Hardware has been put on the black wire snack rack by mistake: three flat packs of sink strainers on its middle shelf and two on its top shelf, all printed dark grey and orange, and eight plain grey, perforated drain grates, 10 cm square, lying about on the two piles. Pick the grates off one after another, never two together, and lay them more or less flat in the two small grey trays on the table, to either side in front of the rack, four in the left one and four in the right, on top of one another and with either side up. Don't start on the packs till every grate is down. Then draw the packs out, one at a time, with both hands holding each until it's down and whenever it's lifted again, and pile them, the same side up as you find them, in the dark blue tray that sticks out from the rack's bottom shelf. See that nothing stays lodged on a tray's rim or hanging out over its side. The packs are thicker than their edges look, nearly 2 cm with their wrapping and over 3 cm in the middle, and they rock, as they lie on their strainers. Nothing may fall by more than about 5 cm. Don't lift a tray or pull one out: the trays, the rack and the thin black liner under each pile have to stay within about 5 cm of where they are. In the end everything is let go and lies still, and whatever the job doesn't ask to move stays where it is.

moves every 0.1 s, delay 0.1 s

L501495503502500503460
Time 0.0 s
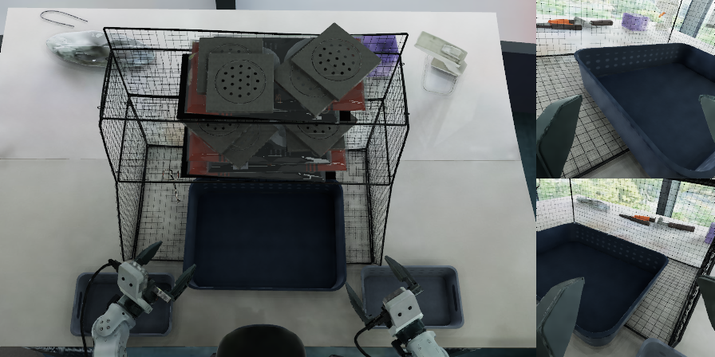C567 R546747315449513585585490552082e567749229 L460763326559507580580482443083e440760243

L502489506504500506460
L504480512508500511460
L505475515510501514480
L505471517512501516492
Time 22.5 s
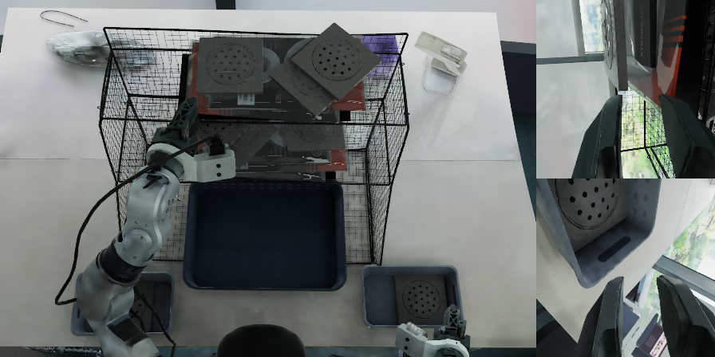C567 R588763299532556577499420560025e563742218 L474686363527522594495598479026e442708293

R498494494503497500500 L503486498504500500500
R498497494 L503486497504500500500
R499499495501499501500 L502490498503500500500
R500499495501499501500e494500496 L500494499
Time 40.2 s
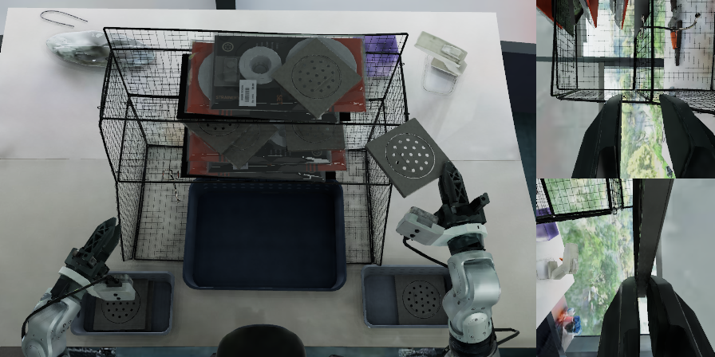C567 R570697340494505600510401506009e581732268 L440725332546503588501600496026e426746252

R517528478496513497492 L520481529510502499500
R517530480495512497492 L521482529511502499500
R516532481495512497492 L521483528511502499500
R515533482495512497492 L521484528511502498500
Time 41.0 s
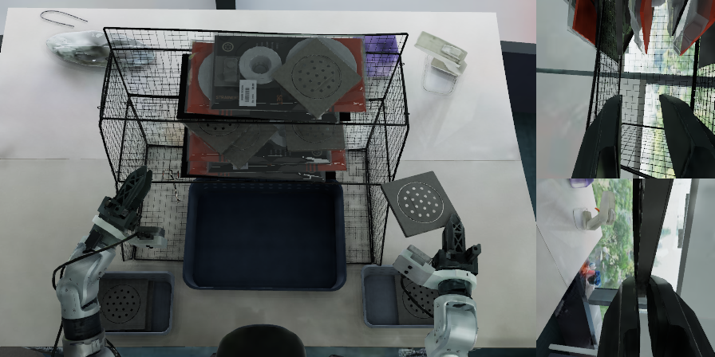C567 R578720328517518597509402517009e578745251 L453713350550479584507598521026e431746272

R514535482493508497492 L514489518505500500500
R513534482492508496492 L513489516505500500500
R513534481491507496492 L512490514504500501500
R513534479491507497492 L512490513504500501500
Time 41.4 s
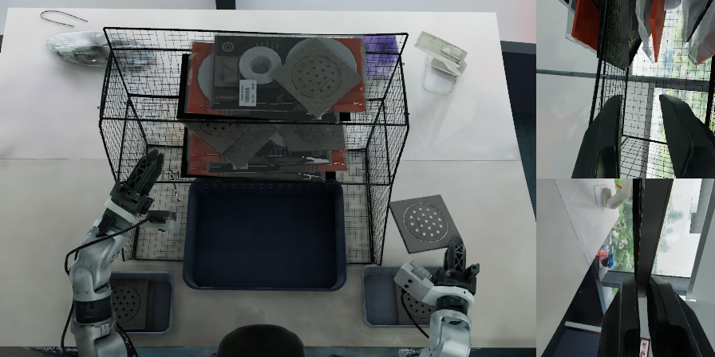C567 R582731323525524594510403523009e574749243 L457711356550475583508597524026e433745277

R512534477491506497492 L510490511503500501500
R511533476491506497492 L509490510
R510532475490506497492 L508490509
R509532474490506497492 L509489509503501501500
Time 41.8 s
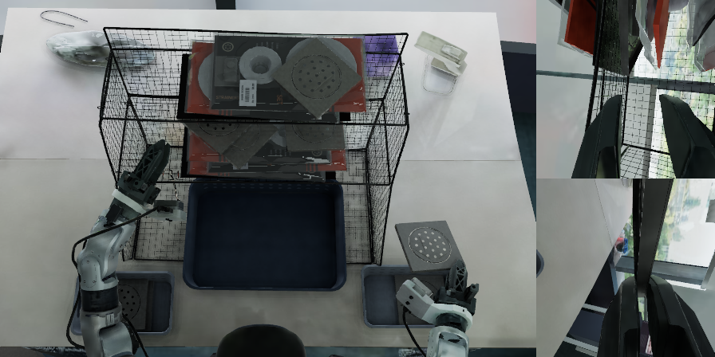C567 R587744315533534588511406532009e568750233 L460710360550474583508596525026e435744281

R507532473490505497492e478500475 L508490507503501501500
R506533472490505497492e476500476 L508490506503501501500
R505534474490505497492 L507491503503500502500
R504536474490505498492 L506490501503500502500
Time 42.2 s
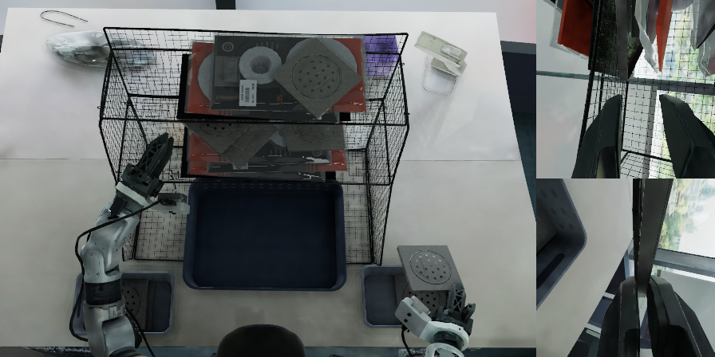C567 R588753308537540584512408538009e561751226 L461710362550474582509596525026e436743283

R502535479491504498492 L504490500503500501500
R501534483492503498492 L505490499503501501500
R501530489494502498492 L505490499503501501500
R502528491495502499492 L505490499503501501500
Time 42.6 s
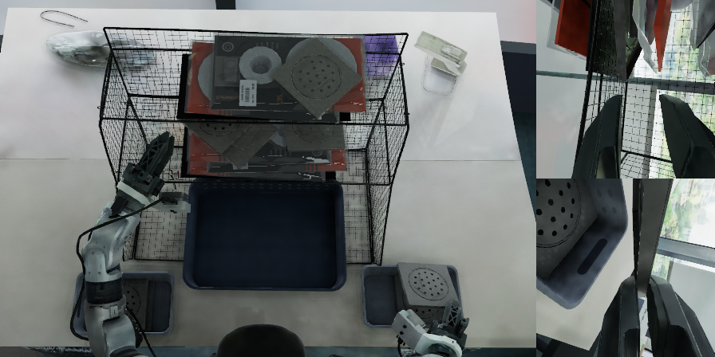C567 R589764303542544579513411543009e555751222 L461710363550474583508596526026e437743283

R502522493495501499492 L503493499
R502517494496500499492 L502495499
R501511493489500501518 L502497500
R501507492483501504518
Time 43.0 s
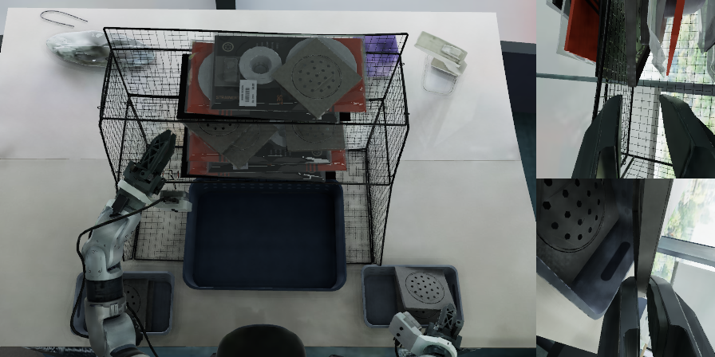C567 R589770302542547578514412545010e554752222 L462708363551473582508596527026e437742284

R498501487480501505513
R497496482482502505500
R495490479489497503500
R495486481496494500500
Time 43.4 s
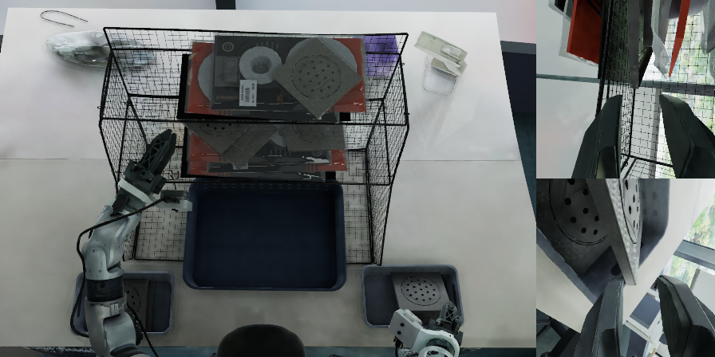C567 R588769301538561569517422560025e559751224 L462708363551473582507596528026e437742284

R495489483499493499500e493484480
R496487490503490498500e494484483
R498489492503488498500
R500492492502489498500
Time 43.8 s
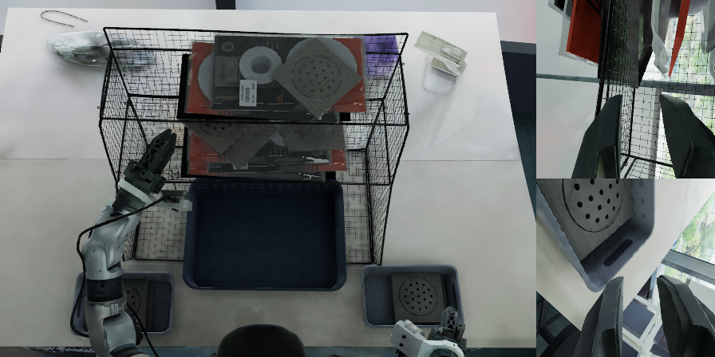C567 R586763298530558576508419558025e559745219 L462708363551473582507596528026e437742284

R501494493502490498500
R502495493502490499500
R502496493501490499500
R502496493501491500500
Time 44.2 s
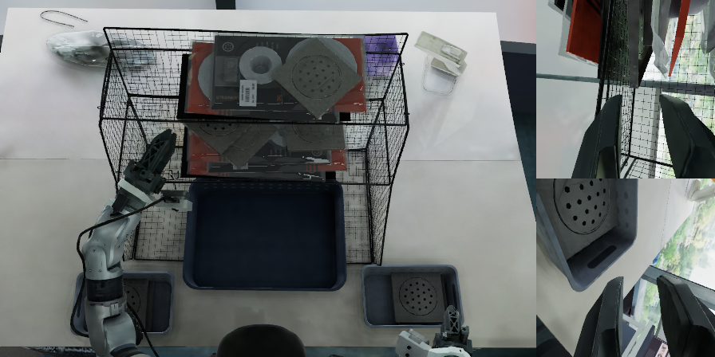C567 R585759298520552583499415553025e561741216 L462708363551473582507596528026e437742284

R503496493501492500500
R503499492499495500500
R504502492497499499500
R504504492496501499500
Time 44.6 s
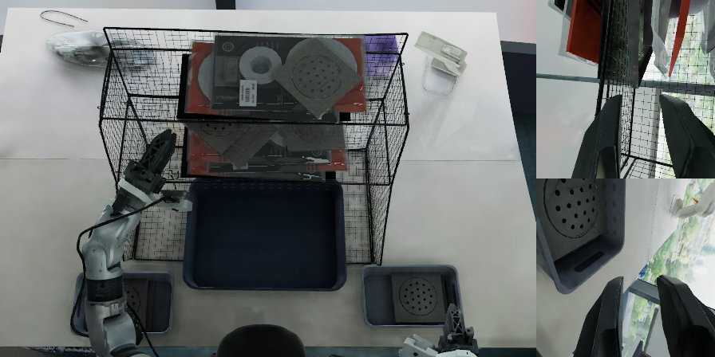C567 R585757298513549587495413549025e562738216 L462708363551473582507596528026e437742284

R504504492496501499500
R503504492496501499500
R504504492496501499500
R503503494
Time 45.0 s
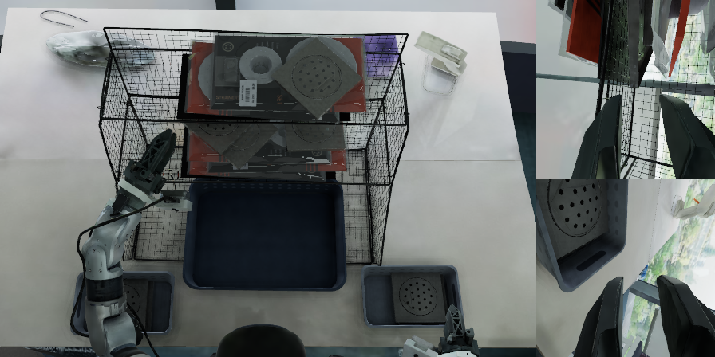C567 R585758298513550586495414551025e562738215 L462708363551473582507596528026e437742284

R502502496
R501501498
hold
hold
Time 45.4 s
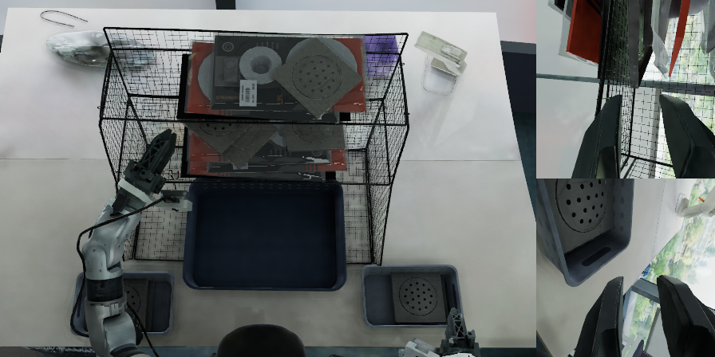C567 R586758297513551585494415552025e562737215 L462708363551473582507596528026e437742285

hold
L501500502
L502500505
L503500507
L503500507
L504500507
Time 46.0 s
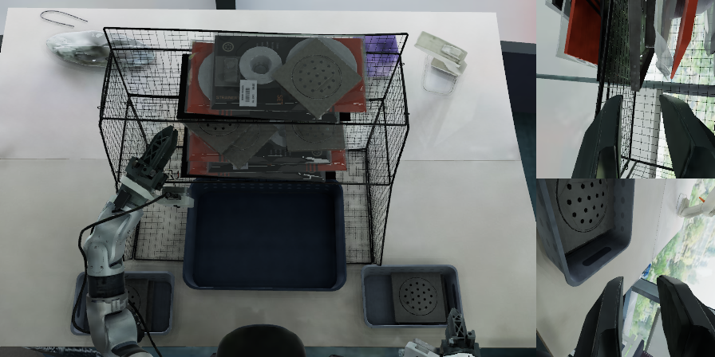C567 R586758297513551585494415552025e562737215 L463707364551472581508596528026e438741286

L504500507
L504500507
L504499507
L504499507
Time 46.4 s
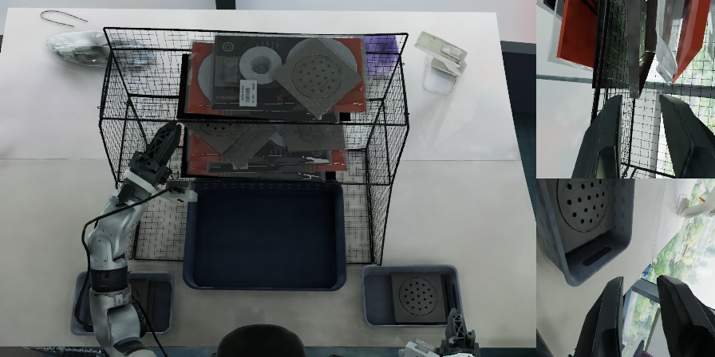C567 R586758297513551585494415552025e562737215 L464706367551472581508596528026e439740288

L504499507
L504499507
L504498507
L502498504498500501475
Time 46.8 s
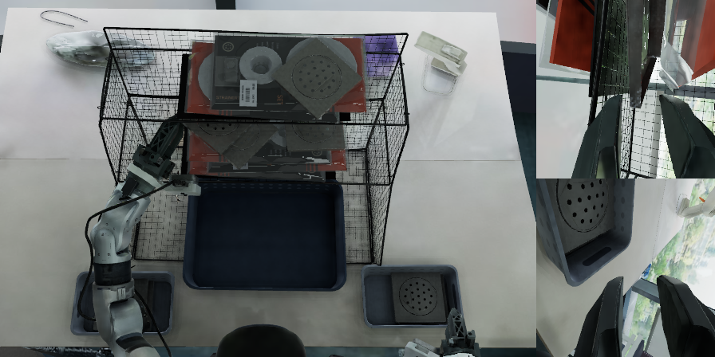C567 R586758297513551585494415552025e562737215 L466705369551472582508596528026e440738290

L501498501497499502475
L500500498496499503488
L499500498496499503492
L498500497496500502492
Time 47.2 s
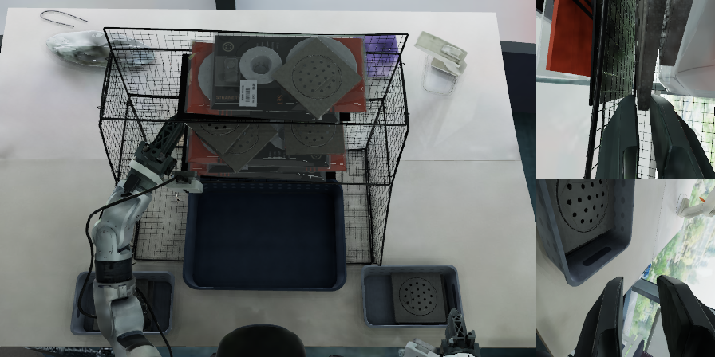C567 R586758297513551585494415552025e562737215 L467705370551477583504597524009e441737290

L498499498496500502492
L498499497495500502492
L497499497495499503492
L497498496493499504492
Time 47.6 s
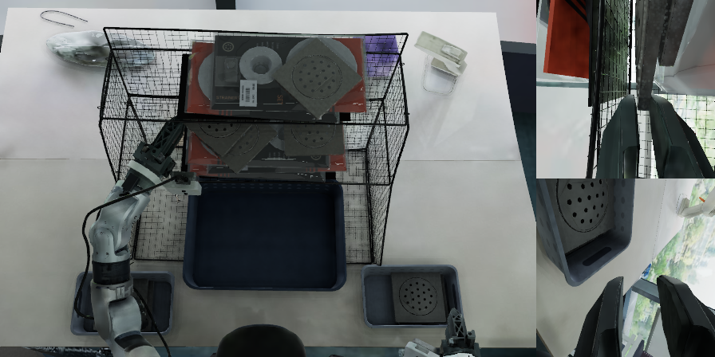C567 R586758297513551585494415552025e562737215 L466706369552484584501598518009e440736290

L497497495492499504492
L497497494491499505492
L497497493490499505492
L496496492492499504492
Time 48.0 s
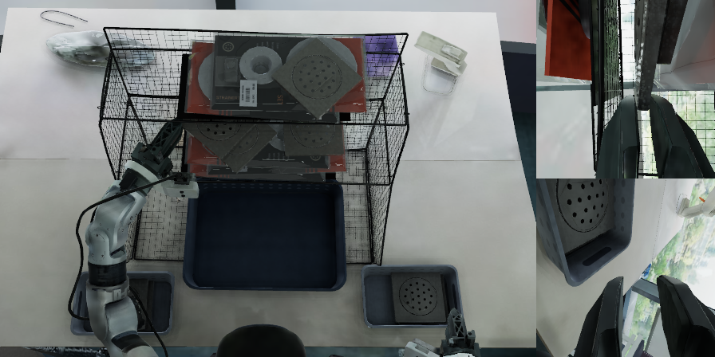C567 R586758297513551585494415552025e562737215 L466706368551495586495599509009e438735290

L497497492493499503492
L497497494496499502492
L497497494
L496497494
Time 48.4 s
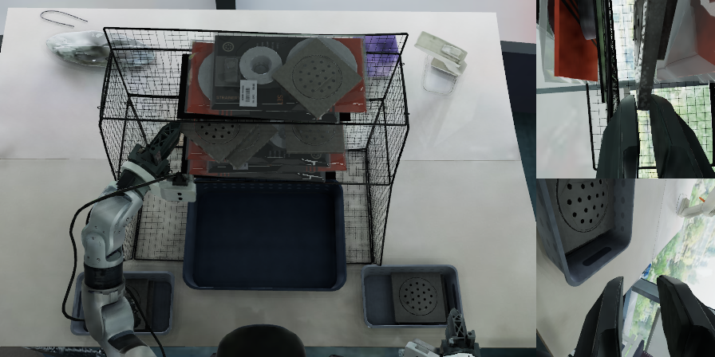C567 R586758297513551585494415552025e562737215 L465705365550503586491600501009e437733289

L496498495
L496498498
L497498499
L497499499
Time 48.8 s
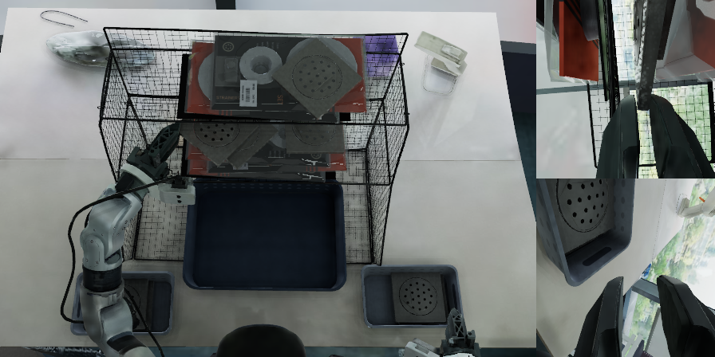C567 R586758297513551585494415552025e562737215 L465705364550504586491600501009e437733289

L497498499
L497498499
L498499500
L498499500
hold
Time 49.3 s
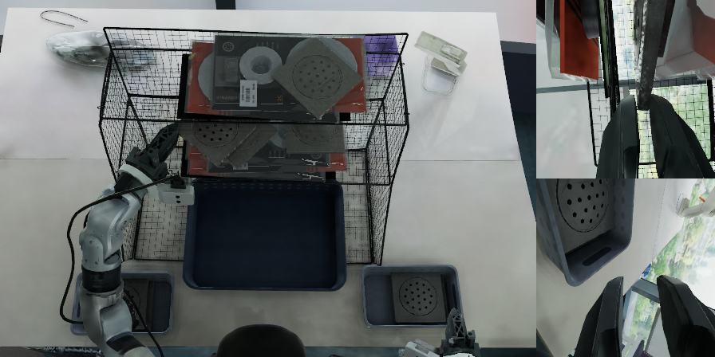C567 R586758297513551585494415552025e563737215 L464704364550503586491600501009e436734288

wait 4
R495496508502498500500 L496500492500500499492
R491492516504495500500 L491499484499500498492
R485487526507492501500 L484498476499499495492
R481486529507491502500 L480499472498498492492
R480484530507490502500 L476499471499497490492
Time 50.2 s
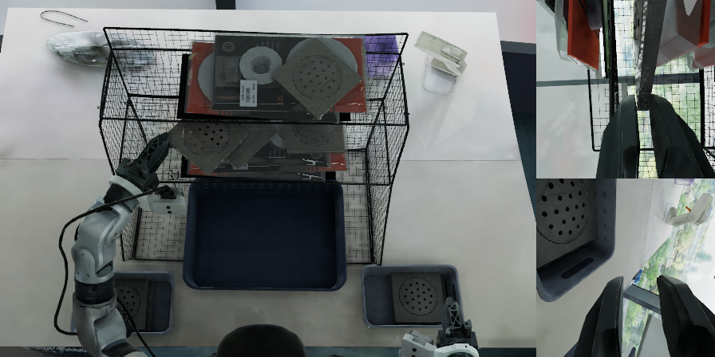C567 R583755303508547588491412547025e565738218 L460705358549502587496600500009e433736284

R479484530507490502500 L475499471499497489492
R480483529507490502500 L473500472499496489492
R480482528507490502500 L473501472498496489492
R481481527507490502500 L472503473499494490492
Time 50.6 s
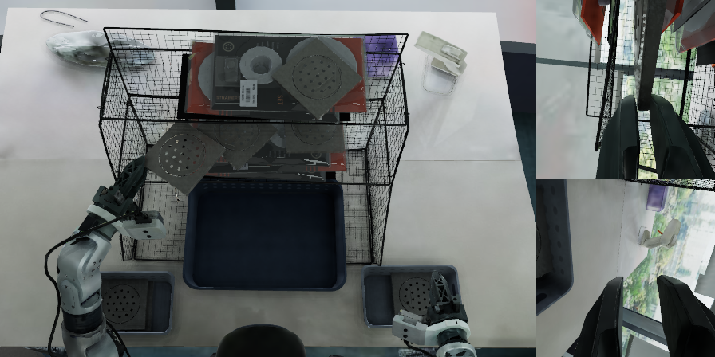C567 R575747315494537593486408536025e572740227 L450707347544498590511599496009e430743274

R481480527506490503500 L472503474499494490492
R482479526506490503500 L473507474499492491492
R482478525506490504500 L473510474499491492492
R482477524506490504500 L475515475499489495492
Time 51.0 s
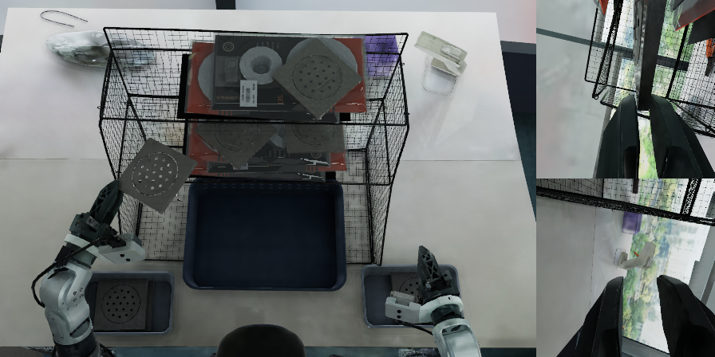C567 R568740324482530594484405527025e577740236 L440710338535495594523597496009e430748264

R481475524506489504500 L476517476499488497492
R481474522506489504500 L481522477498485502492
R481473521506489504500 L484527478497483506492
R480472520506489504500 L491530481496482511492
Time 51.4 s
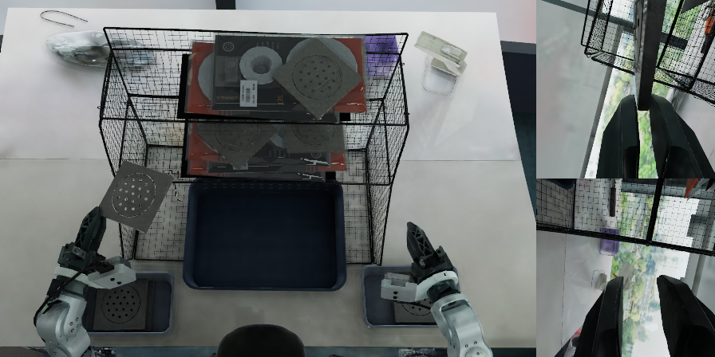C567 R561731332468522592485403518025e581737246 L433718329519497598525597498009e433755254

R480471520506489504500 L496531483495482514492
R480471518506489504500 L500533483493484515492
R480470517506489505500 L502535482492486515492
R480470515505490505500 L500533479491489513492
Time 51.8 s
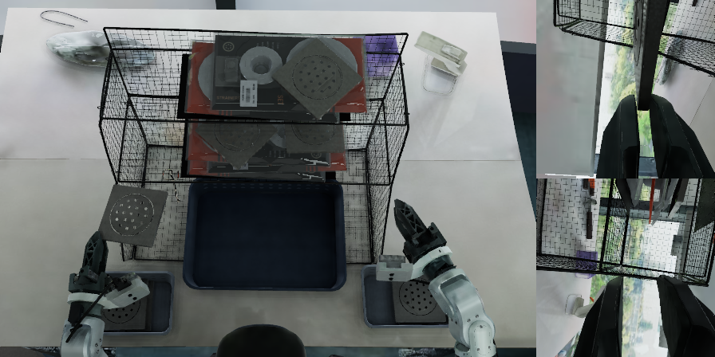C567 R555722337457515589487401511025e583733255 L431728323501505600513599495009e439759245

R480469514505490504500 L497531477491491512492
R480468512504489504500 L493528474492494508492
R481467511504489504500 L488526473493495505492
R481467509504489505500 L485523472494497503492
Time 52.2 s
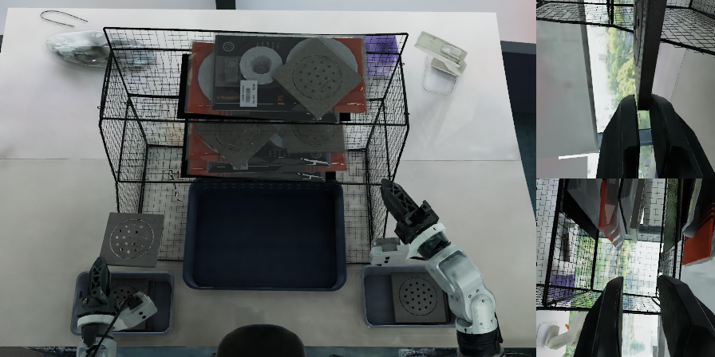C567 R546709342443507582492400502025e583728265 L428740313487515598503599485009e446759232

R481469509504489504500 L484522472494498500492
R481468508503490504500 L482522472493499499492e512489476
R481469508503490504500 L481522472493499498492e509489480
R480471509502490504500 L481525473491499499492
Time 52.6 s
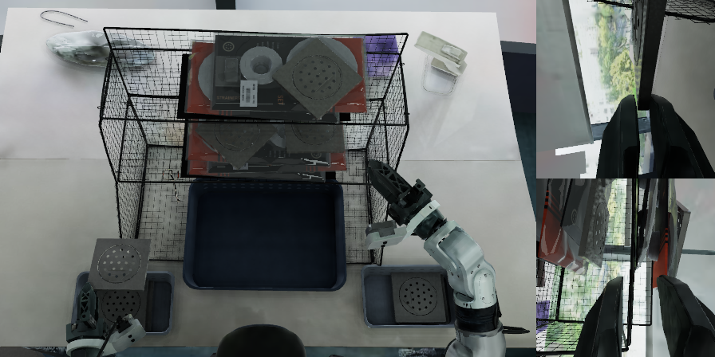C567 R539697345433500574497400497025e580723275 L422746304485521597503598479009e450756223

R479471510502490504500 L481529474490499499492
R481476510502493502500 L484532478489499500492
R483482510501495501500 L486536481489499501492
R486488509501497500500 L490537487489500503492
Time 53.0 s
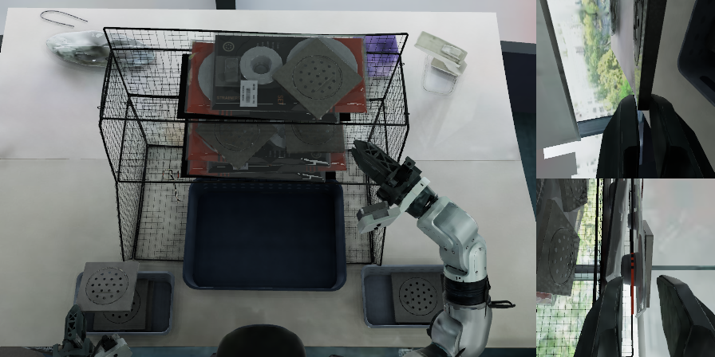C567 R532689348426496567502400495025e576721284 L416755297484530594503595470009e451753219

R487490508 L493538491489500502492
R489491507502499500500 L498534495491500501492
R489490507 L500529497494500501492
R490490506 L501524498495500501492
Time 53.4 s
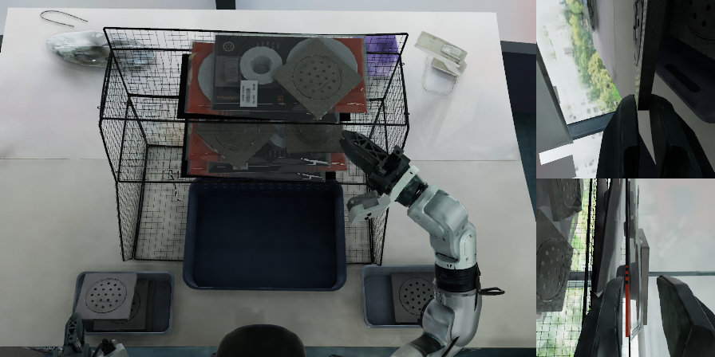C567 R528688352425496566502400496025e573720288 L414765296483536592501593463009e451754220

R490490505 L501520498496500500492
R491491504 L501514496489500499518
R492491504503499500500 L502511494481500499518
R494491502503499500500 L503506493476500498514
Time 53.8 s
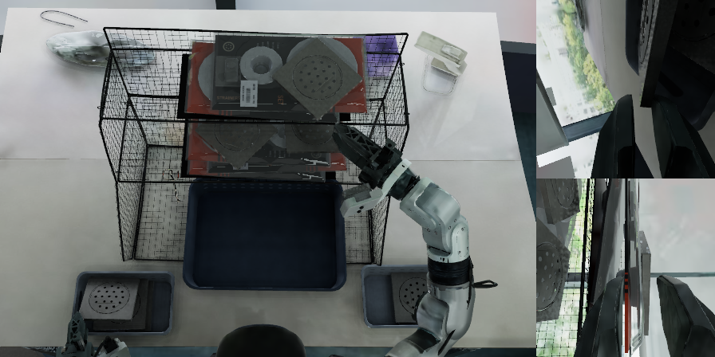C567 R526688354425496566502400497025e571719290 L414769297483545588501589454025e450754221

R496490499503499500500 L504504491475500498500
R496490497503499499500 L505498484481500497500
R496490497503499499500 L505492479487499497500
R496490497503499499500 L503493482493499498500
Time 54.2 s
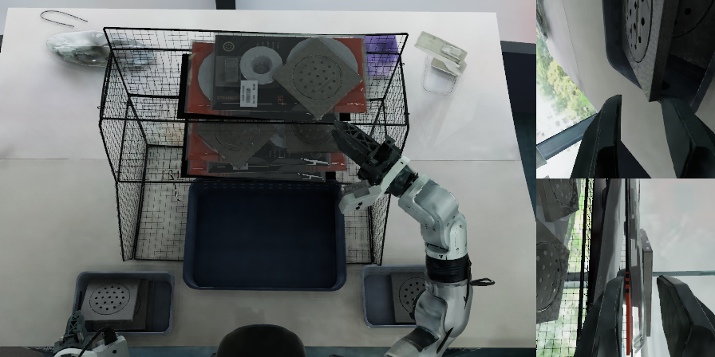C567 R526688355425496566503400497025e570719291 L415767294485563576503577437026e445750220

R496490497503499500500 L502490488500499500500
R497493498 L501490490503499500500
R498496499 L501489491504499500500
R498498499 L501491492503499500500
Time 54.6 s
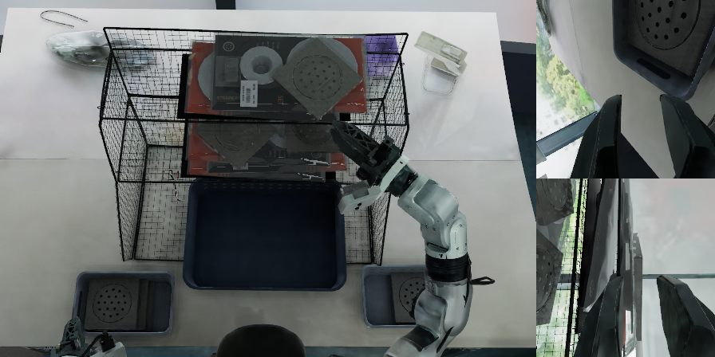C567 R525686354425495565502400494025e570718291 L415762292484559579503580441027e446748218

L501494492
L500496493501499500500
L499497494501499500500
L499497495502499500500
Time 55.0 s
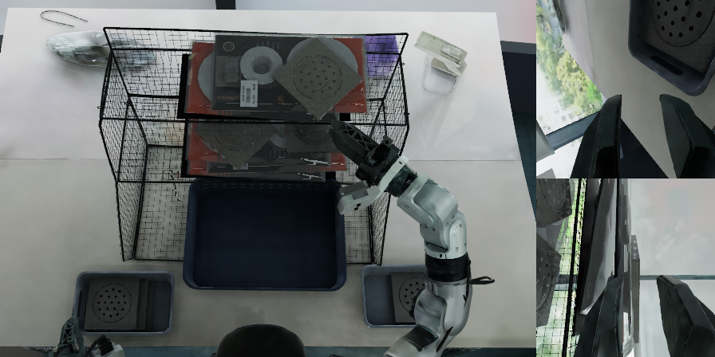C567 R525685353424494565502400494025e570718291 L415758292484554582502584446027e447748217

L500497495502499500500
L500499495
L500501495
L500503495
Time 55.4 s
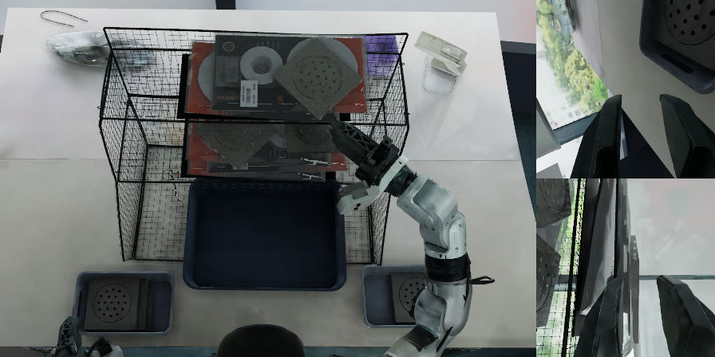C567 R524685353424494565502400494025e570718291 L415756292483550585502586449027e448748217

L500504495
L500505495
L500505495
L499505496
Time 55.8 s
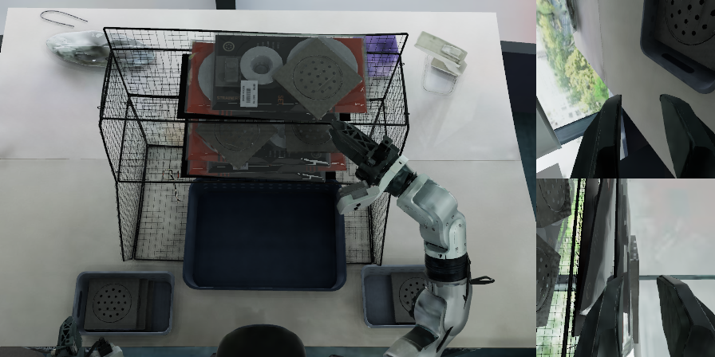C567 R524685353424494565502400494025e570718291 L415756291483551584502586448027e448748216

L500503497
L500503498
L500502499
hold
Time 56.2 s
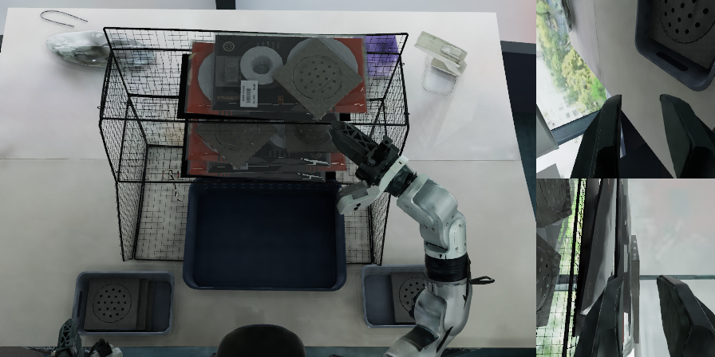C567 R524685353424494565502400494025e570718291 L415757291483552583503585447027e448748216

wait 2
R499501502
R496502504501500500500
R495501506
R494500506
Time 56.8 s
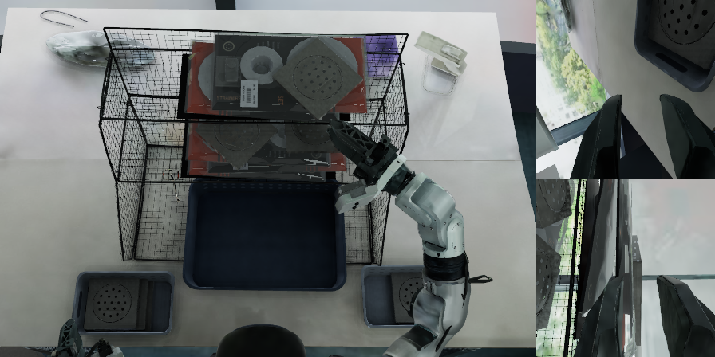C567 R523686355424494565503400494025e569719292 L415757291483552583503585447027e448748216

R494499505
R494499505502500499500
R494499505
R494499505
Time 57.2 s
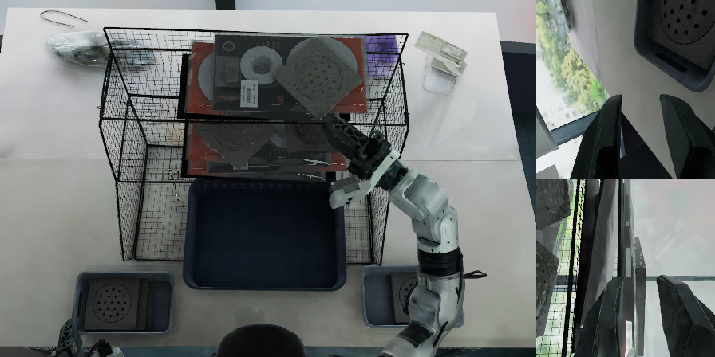C567 R521686357424493565503400493025e567718293 L415757291483552583503585447027e448748216

R494499505
R494498505
R494497505
R493497505
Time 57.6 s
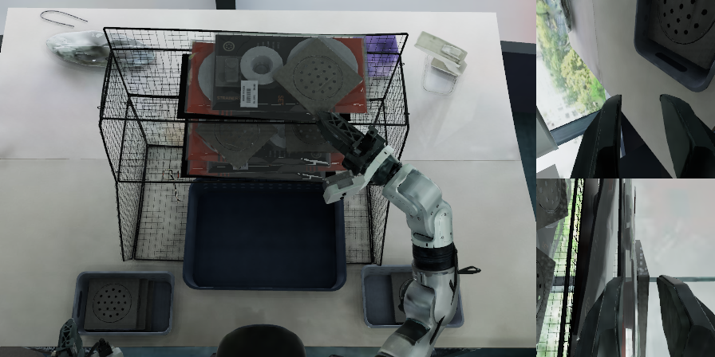C567 R520686358424493565503400492025e566718295 L415757291483553583503585447027e448748216

R495496503500499500474
R498496501500500500474
R499494499500500500488
R499493498500500499492
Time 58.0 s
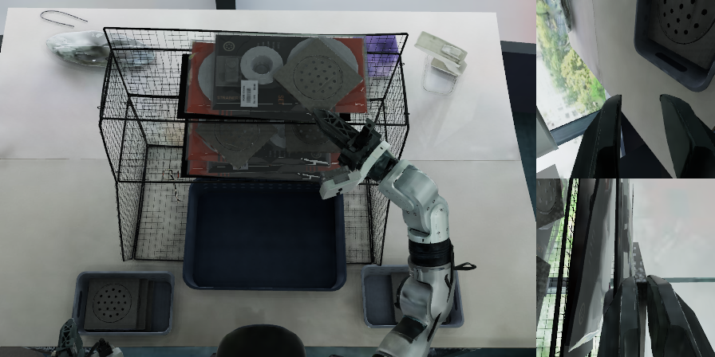C567 R518685359424493565503400493009e564717296 L415757291483553583503585447027e448748216

R500489497501499500492
R500486496501499500492
R500488496
R499492496
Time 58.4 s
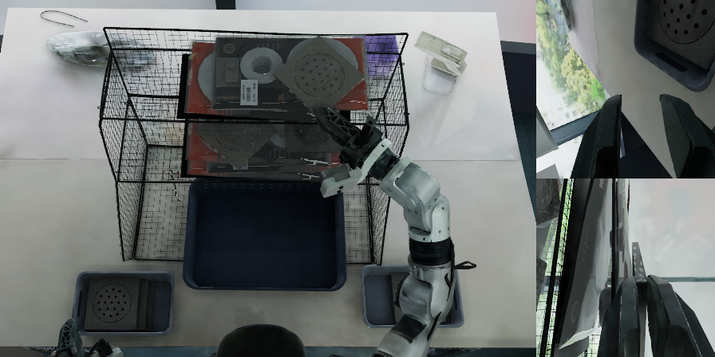C567 R518683359425494565502400493009e564716296 L415757291483553583503585447027e448748216

R500494497
R500494497
R500494497
R499494497
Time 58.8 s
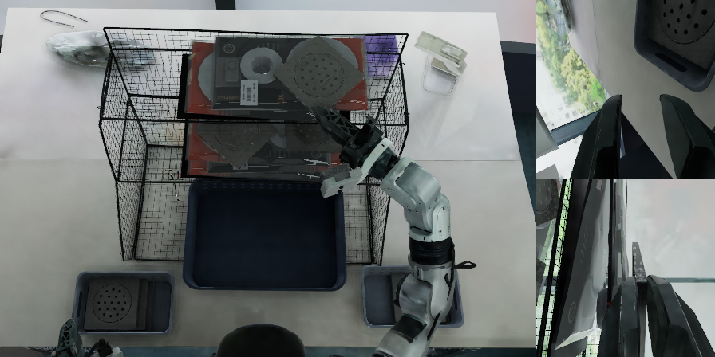C567 R519683359425494565502400493009e564715296 L415757291483553583503585447027e448748216

R499495498
R500497498
R500498499
hold
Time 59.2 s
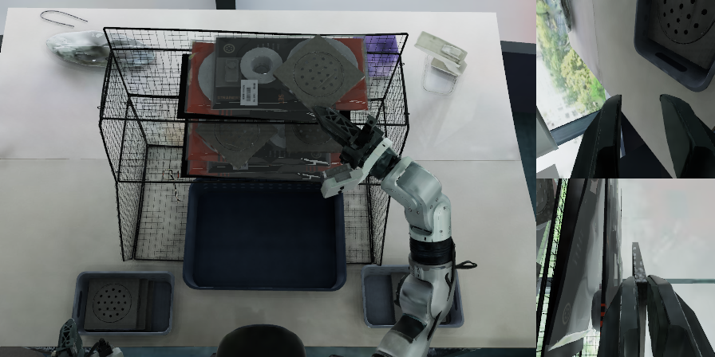C567 R519682359424494565502400493009e564715296 L415757291483553583503585447027e448748216

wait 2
R504498491 L505497506502503500500
R508497483500501501492 L510494512504506500500
R515496474501502501492 L517490521506511500500
R519496471501503502492 L522487527507514500500
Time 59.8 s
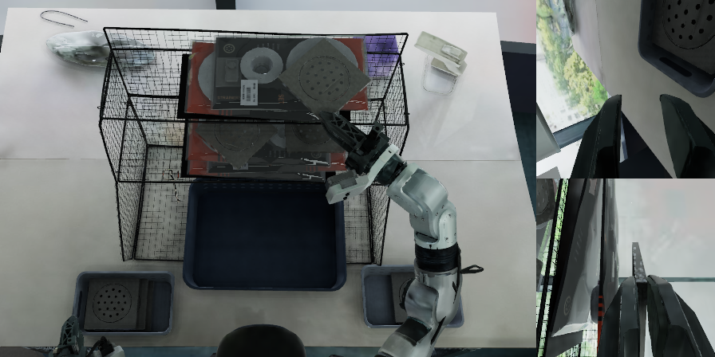C567 R522681354425493566502400492009e568717292 L417756294487550586500586449027e446748218

R523494468502504502492 L526485530507516500500
R523495468502504503492 L526485529507516499500
R524497469502505503492 L526484529507516498500
R524499470503505503492 L526483528507516498500
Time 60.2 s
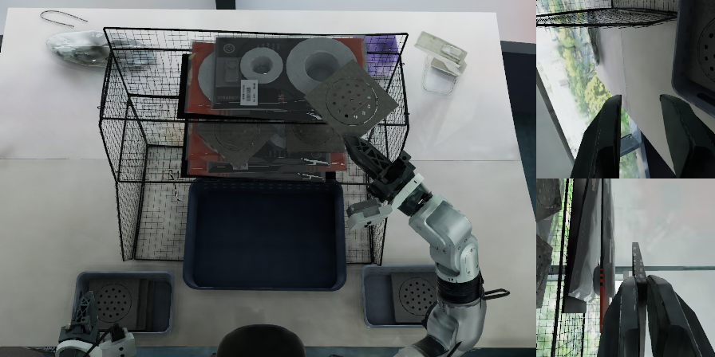C567 R531681344430491570503400491009e576720283 L426750305503543590490590458027e440749224

R522501472504506503492 L527482527507517498500
R519504474504507503492 L526482526507517497500
R514512475504508502492 L527481525507517496500
R511518476504509501492 L527480525507517496500
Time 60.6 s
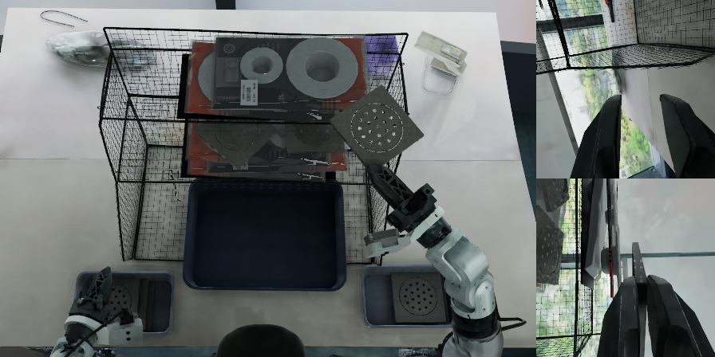C567 R538685335435488575506401489009e581726272 L434744315522536591484593467027e433748232

R506525481504509499492 L528479523507517496500
R504528485503510498492 L528478522506517496500
R500533489502509497492 L528478521506516496500
R498537491501509497492 L528477520506516496500
